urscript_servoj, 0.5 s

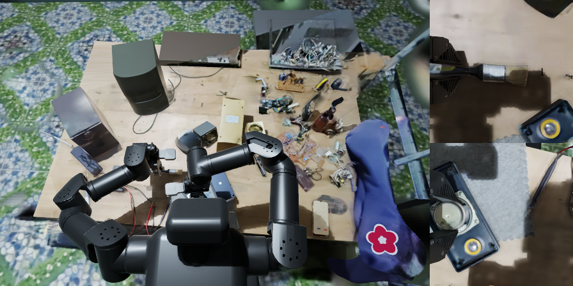R joints -87 -11 104 -110 -94 70 -13, 265 44 36, -1 7 -100, 99 13 0, 43. L joints -50 54 -71 -114 -19 58 -79, 396 231 13, 0 0 -100, -100 0 0, 18. Camera -11 -50 1244, 41 0 -91, -1 -100 -1
servoj([-1.5166, -0.1934, 1.8237, -1.9133, -1.6468, 1.2225, -0.2327]) # right
rq_move(154) # right
servoj([-0.8734, 0.9479, -1.2335, -1.9932, -0.3353, 1.0173, -1.3727]) # left
rq_move(214) # left

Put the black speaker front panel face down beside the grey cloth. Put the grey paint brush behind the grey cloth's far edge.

servoj([-1.6363, -0.2596, 1.7346, -2.0012, -1.8686, 1.2878, -0.3195]) # right
rq_move(255) # right
servoj([-0.9127, 0.9507, -1.2440, -2.0507, -0.3581, 1.0733, -1.4328]) # left
rq_move(255) # left
